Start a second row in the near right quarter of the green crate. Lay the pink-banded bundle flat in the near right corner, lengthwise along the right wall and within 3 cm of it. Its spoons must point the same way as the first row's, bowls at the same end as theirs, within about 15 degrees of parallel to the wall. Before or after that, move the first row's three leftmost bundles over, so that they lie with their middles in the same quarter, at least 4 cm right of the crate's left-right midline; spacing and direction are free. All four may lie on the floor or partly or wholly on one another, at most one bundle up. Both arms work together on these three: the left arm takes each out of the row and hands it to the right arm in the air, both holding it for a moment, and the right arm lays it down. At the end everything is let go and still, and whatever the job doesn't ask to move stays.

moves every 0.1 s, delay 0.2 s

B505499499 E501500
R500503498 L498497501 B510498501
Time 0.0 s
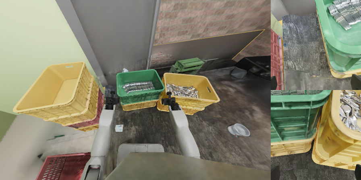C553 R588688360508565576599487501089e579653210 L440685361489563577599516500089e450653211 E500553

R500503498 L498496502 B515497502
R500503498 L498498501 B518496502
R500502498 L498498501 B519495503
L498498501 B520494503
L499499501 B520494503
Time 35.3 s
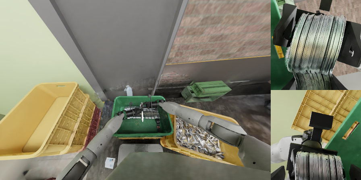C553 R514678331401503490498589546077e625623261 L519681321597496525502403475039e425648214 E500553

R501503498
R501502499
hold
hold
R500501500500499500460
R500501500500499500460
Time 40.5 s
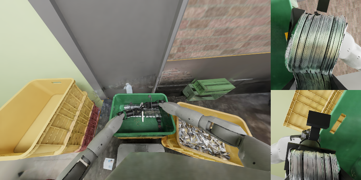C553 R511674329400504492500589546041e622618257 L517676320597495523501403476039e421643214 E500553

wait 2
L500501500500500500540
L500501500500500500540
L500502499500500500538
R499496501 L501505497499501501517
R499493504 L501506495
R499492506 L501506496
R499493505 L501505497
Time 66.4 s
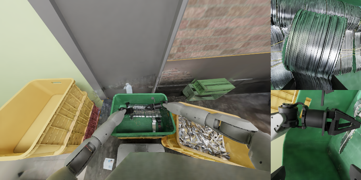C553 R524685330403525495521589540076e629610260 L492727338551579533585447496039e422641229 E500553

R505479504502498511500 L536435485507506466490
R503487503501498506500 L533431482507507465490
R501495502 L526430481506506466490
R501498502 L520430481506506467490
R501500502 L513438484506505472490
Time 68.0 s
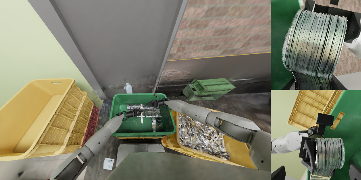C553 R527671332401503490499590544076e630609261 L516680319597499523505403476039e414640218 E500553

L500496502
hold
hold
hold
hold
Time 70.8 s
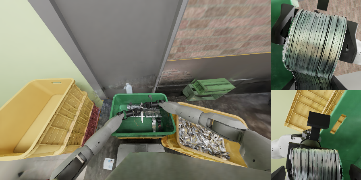C553 R512674330400503492499589546069e623614262 L516677320597496523502403475039e414640218 E500553

R500501500500500500460
R500501500500500500460
R500501500500500500460
hold
hold
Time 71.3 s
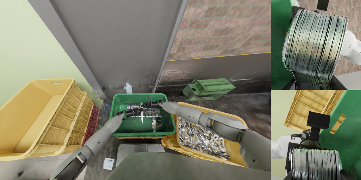C553 R512674330400503492499589546043e623614262 L516676320597496523502403475039e414640218 E500553

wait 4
L500501500500500500540
L500501500500500500540
L500502500500500500538
R500497499 L500507500499499502517
R499495499 L499510500499499503500
R499495501 L500509499
R499494503 L500508497
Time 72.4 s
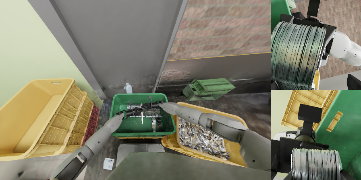C553 R512677329400505492501589545043e623614262 L516674320597494523500403474080e414640218 E500553

R499495503 L500507497
R499495503 L500507497
R499496503 L500506498
R506497504 L494505497
R512497505 L488504495
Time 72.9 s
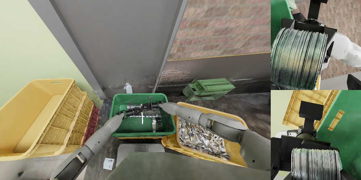C553 R512677328401505491500589545043e623614262 L516674321597494524500403474080e414639218 E500553

R512509505500502494490 L475508497499499502500
R511521505499503488490 L464513499497497504500
R504538501497505480490 L474526518492489509500
R497549498496506474490 L489538535488483514500
R496553494496506471490 L502540541487480514500
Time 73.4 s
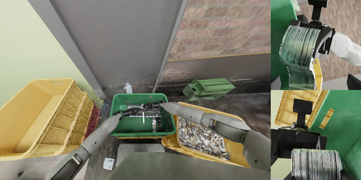C553 R516682330401516495512589544043e625613261 L507678323596499529507403477080e412639217 E500553

R498550493496506471490 L507541542487479514500
R504547492496506471490 L501540541486479515500
R508546490495506471490 L493541539486478516500
R515542487495506471490 L488538535486478516500e543513507
R519540486496506470490 L484536533487477516500e544511511
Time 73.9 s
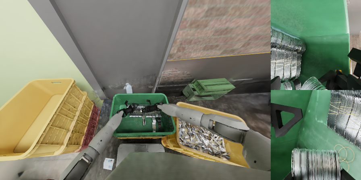C553 R520708329424565503563571532043e624614261 L503700343573538557540409509080e425644217 E500553

R524533483496506470490 L486532525487478515500
R528530483496506469490 L485532518486479516500
R530522481495506471490 L479528514486478516500
R531518482496505471490 L474524512487477517500
R525519483497503477490 L475519505487478517500
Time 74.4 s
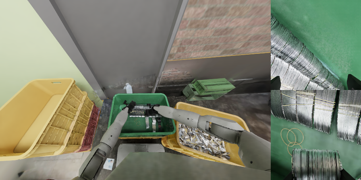C553 R533724323469595504594530516043e621617260 L491719356529571564554432550080e444647222 E500553

R519524486498502481490 L477517500487478516500
R512531487499501489490e484508505 L479512495487479516500e533498519
R507535488500500494490e485508503 L479509492487479516500e532497521
R507525495500499496490 L487511496490483512500
R508517501501499495490 L491515501492487510500
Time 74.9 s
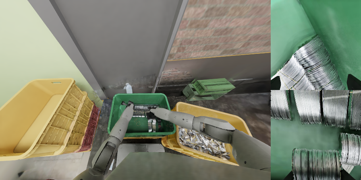C553 R541734316496600500600504509043e615620261 L475728355479586546543466584080e458647232 E500553

R507509503501499496490 L493520510495493506500
R507505501501499496490 L497523517498498502500
R507504499500499496490 L499518516
R508504499500499496490 L500512510
R508504499500499496490 L502505506
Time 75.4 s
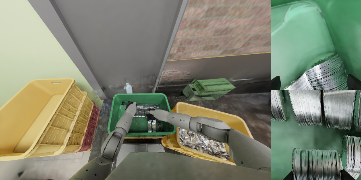C553 R541739316497600500600503508043e613622261 L471738357462586533532479592080e467643245 E500553

R508504499501498496490 L502502502
R505504499501499497490
R503503498
R501502498
hold
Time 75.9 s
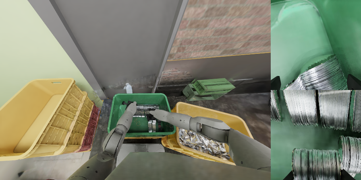C553 R543740315500600500600500509043e612622261 L471739359462586533532479592080e469641249 E500553

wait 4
R500508500 L500507504
R500514500 L500513507
R500520500 L501513509
R500522499 L503510511
R500518499 L504509508
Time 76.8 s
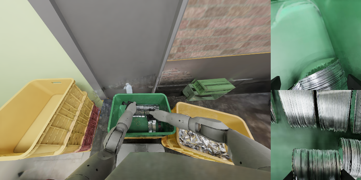C553 R543743315500600501600500509043e611623261 L470743361461586533532480592080e470639253 E500553

R500513500 L503509504
R500509501 L503509500
R501509501e493508495 L501509500
R501506501e495507494 L500507498
R501505498 L500506495
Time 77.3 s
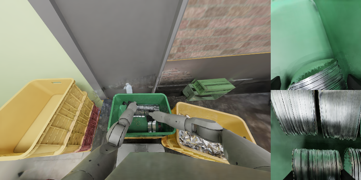C553 R543749315500600501600500509043e606625261 L471748363462586533532479592079e474635260 E500553

R500503497 L501507492
R501502500 L501507491
L501507489
R501501501 L501507487e491509489
L500508485e489510487
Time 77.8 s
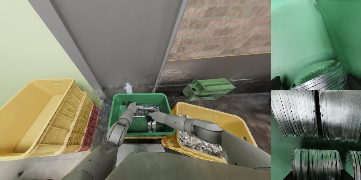C553 R543750315500600501600500509043e605627259 L471748362461586534532478592079e474634260 E500553

L497508484
L496508483
L497508481
L497509483497499500500
L497509486497499500500
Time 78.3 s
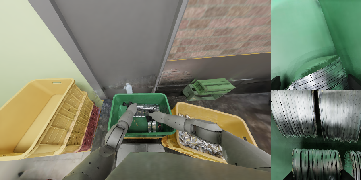C553 R543751315500600500600500509043e605627259 L473748361462585536532475591080e471637256 E500553

L498510487497499501500
L498509487497499501500
L498510487496499500500
L498510487496499500500
L498509488497500500500
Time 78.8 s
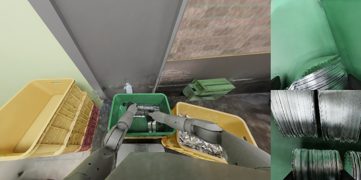C553 R543750315500600500600500509043e605627259 L473747360462585537532475591080e471638254 E500553

L498508488497500500500
L498508489497499500500
L498508490497499500500
L498508491497500500500
L499507491
L498507491
L498508491
L498508491
L499508491
L498507491
L498508491
L499508491
L498508491
L497507489
L495508486
L493508485
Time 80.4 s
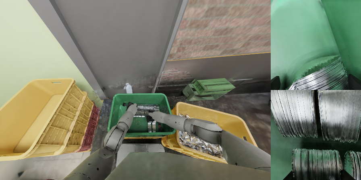C553 R543750315500600500600500509043e605627259 L472747360462585537532475591081e470638254 E500553

L493508485
L490508485
L488508485
L487508486
L485508486
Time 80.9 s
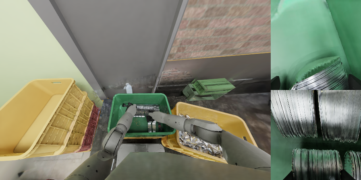C553 R543750315500600500600500509043e605627259 L471747357462585537533475591081e468640250 E500553

L484508486497498501500
L483508486497498501500
L483508487
L482508487
L482508487
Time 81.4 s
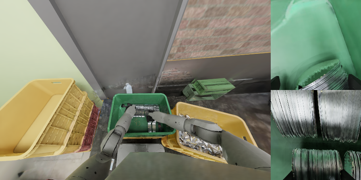C553 R543750315500600500600500509043e605627259 L468747356463585537533475591081e466642248 E500553

L482508487
L486507489
L489507490
L491507491
L491507491
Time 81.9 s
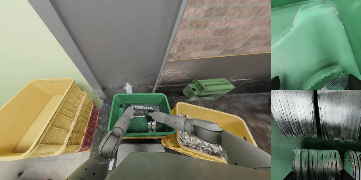C553 R543750315500600500600500509043e605627259 L465748354462585536533476591081e463643246 E500553

L491507491
L491507491
L491507491
L492507491
L491507491
L491507491e492502497
L491507491
L490507491
L492507491
L492507491
L494502494
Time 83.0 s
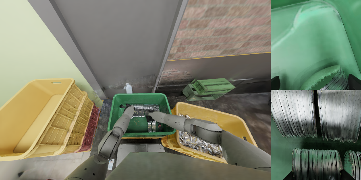C553 R543750315500600500600500509043e605627259 L465748354462585537533475591081e462643246 E500553

L495497498
L499490503
L503483510
L509476509501506500500
L515470509501512499500
L517475504499521500500
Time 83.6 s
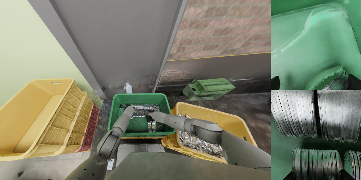C553 R543750315500600500600500509043e605627259 L464746351461587529531483593081e460643244 E500553

L517482500496529500500e481506481
L516485497495532500500e480505482
L518486494495531500500
L519485496495530500500
L517484499496529499500
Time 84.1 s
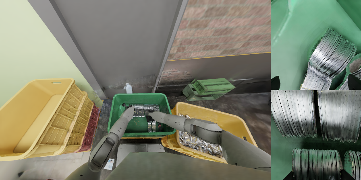C553 R543750315500600500600500509043e605627259 L473739345475592531568494573081e452646236 E500553

L514485504497523499500e488500497
L511486506499519499500e495501498
L513488507501513498500
L516491505501509497500
L510492508502504497500
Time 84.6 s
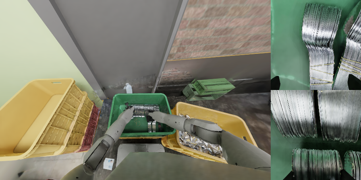C553 R543750315500600500600500509043e605627259 L477736339485595527592503540081e444646233 E500553

L507491512503502497500
L505491513504501498500
L505492513504501498500
L506492513503501498500
L506492513503501498500
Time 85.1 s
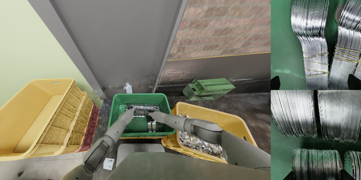C553 R543750315500600500600500509043e605627259 L480737337487596526594503535081e443646232 E500553

L505494509503500498500
L504496506
L502498504
L500500502
hold
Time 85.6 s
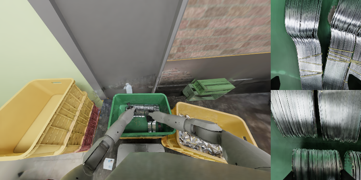C553 R543750315500600500600500509043e605627259 L482735339490596528594500534081e443646232 E500553

hold
hold
hold
R500502500500500500514 L497504505500500501479
R500502500500500500512 L493508510501499501479
R500501500500500500511 L486514519502498501491
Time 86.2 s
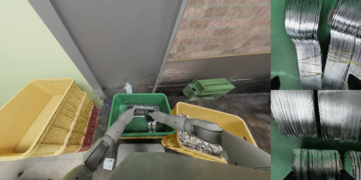C553 R543750315500600500600500509043e605627259 L482735339490595528594500534075e443646233 E500553

R501502498 L484518523502497501500
R502496496 L487518519501497501500e515498517
R503489496 L494516513e516499512
R502477497 L503518503
R504469500 L506520498
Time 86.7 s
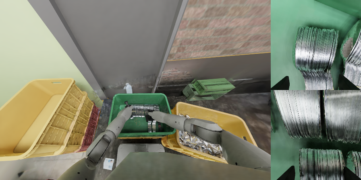C553 R542748316500600501600500510053e606626260 L473742349486594531593501538059e446644240 E500553

R504473502 L501516497
R505483503 L498511498
R505494499 L498508497
R504500498e504496505 L500507496
R503503497e502496505 L502508493
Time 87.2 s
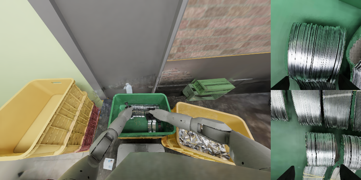C553 R541736317499600501600500510053e613622260 L474749348487594530593500538059e450643243 E500553

R503502500 L503509491
R502500503 L503506494
R503501501 L503504496e506503495
R503502499 L502503496e505503495
R502502499 L504504494
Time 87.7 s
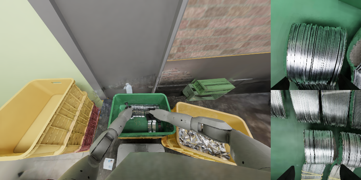C553 R542736316500600501600500510053e614621261 L474750348487594532593500538059e450643243 E500553

R501502500 L504504494
L503504495
L501503497
L501502499
L501502499
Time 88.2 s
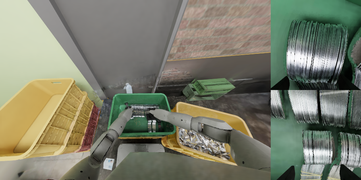C553 R542736316500600501600500509053e614621261 L474750347487594532592500538059e451644242 E500553

hold
hold
hold
R496499502500499504524 L500501500501500500460
R493496505501498507524 L499501500501500500460
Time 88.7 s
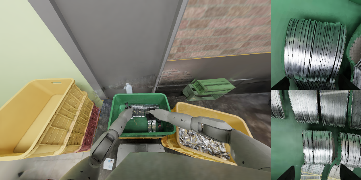C553 R542736316500600501600500510053e614621261 L474750347487594532593500538059e451644242 E500553

R488490511502496515513 L498502499500500501460
R483485517503494521500 L498502499500500501460
R483478520504494525500 L498494500500500501460
R481472522504494529500 L498487500500500501460
R483464521504493530500 L501475500
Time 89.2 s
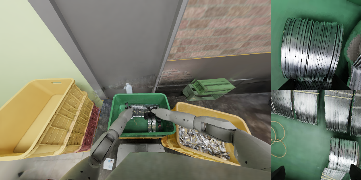C553 R533732319472596502595527516077e618619261 L475750347488594532593499538044e451644241 E500553

R485459520505493530500 L502462506502500498490
R490452519505493531500 L514457513506503490490e492506479
R495448519505493531500 L527458516509506483490e492505480
R501443516505493531500 L540467509510509476490
R505439515505494532500 L549475502510511471490
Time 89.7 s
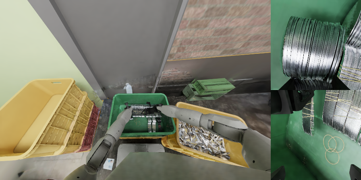C553 R521710326424565501562572531077e624613262 L477740344495595531593494535042e447646232 E500553

R512441512505494529500 L546472498511511470490
R516446510505495526500 L541465499511511471490
R516458508504496520500 L537455499511511470490
R513468506503497515500 L535449498512510470490
R508480503502498509500 L533441493512510469490
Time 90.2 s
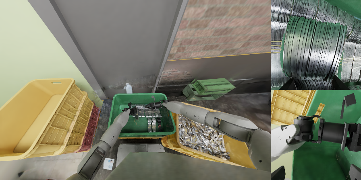C553 R523679331402517493512590542077e629609262 L500728339546580538583446514042e438647223 E500553

R506487502501499506500 L531438488511511469490
R504495502 L526434483511511468490
R503500502 L521430481511511467490
R502502502 L512431481510510469490
R501502501 L507434482509509472490
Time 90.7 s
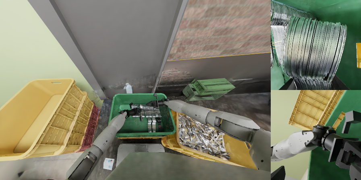C553 R526670331401503490498590544077e630608262 L513704330585540535546412491042e428645218 E500553

R501502501 L504443486508506476490
R501502501 L503449488507505479490
R501501501 L503460494506504484490e488496504
R501501501 L502467498505503488490e488496507
R501502500 L500474505504501492490
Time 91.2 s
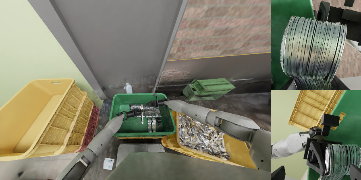C553 R526670332400503491498590545077e630608262 L516684319597506525511403479042e420642214 E500553

L499474509504499492490
L502474509503499492490
L503476507503500493490
L503477507503500493490
L502477507503500493490
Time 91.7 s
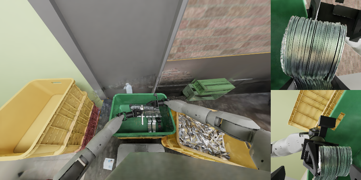C553 R526670332400503491498589545077e630608262 L515683318597502523508403478042e417641215 E500553

L502482506503500495490
L502490504502500497490
L501497502
hold
hold
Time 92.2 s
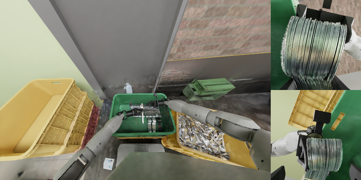C553 R526670332400503491498589545077e630608262 L516677320597497523503403475042e417641216 E500553

hold
R496503498
R492506495
R483509490
R476513485
R473511485
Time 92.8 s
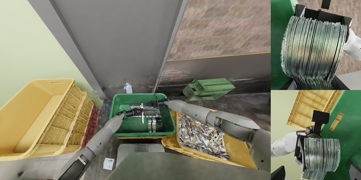C553 R526672332400504492500589545077e629608262 L516677320597496523502403475042e418641216 E500553

R475506488
R478502492
R479501495
R481501496
R483500495
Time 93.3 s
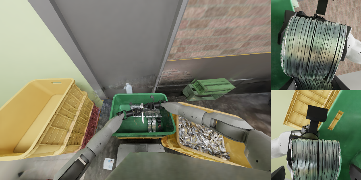C553 R517675329400504492500589546077e626612262 L516677320597496523502403475042e418641216 E500553

R489500495
R494500496
R496501498
R497501498
R496500497
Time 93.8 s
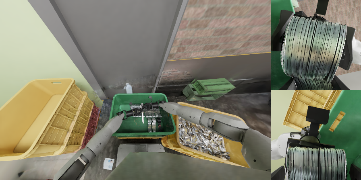C553 R513675328400504492500589545077e624613262 L516677320597496523502403475042e418641216 E500553

R497501498
R498501499
hold
hold
hold
R500501500500500500460
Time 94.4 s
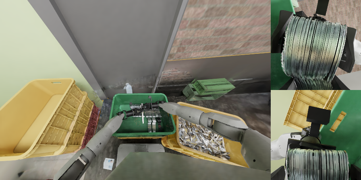C553 R512675328400504491499589545077e623613263 L516677320597496523502403475042e418641216 E500553

R500501500500500500460
R500501499500500500460
R500501500500500500460
R500501500500500500460
R500501500500500500460
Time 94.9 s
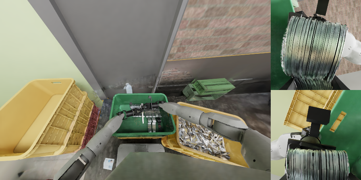C553 R512675328400504491499589545049e623613263 L516677320597496523502403475042e418641216 E500553

hold
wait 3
L500501499500500500519
L500501500500500500519
L500501500500500500517
R500499498 L500505500
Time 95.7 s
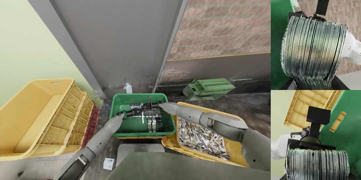C553 R512676328400504492500589545049e623613262 L516676320597495523501403475050e418641216 E500553

R500498499 L499505500
R500498499 L500505500
L499504500
L499504500
L499504500
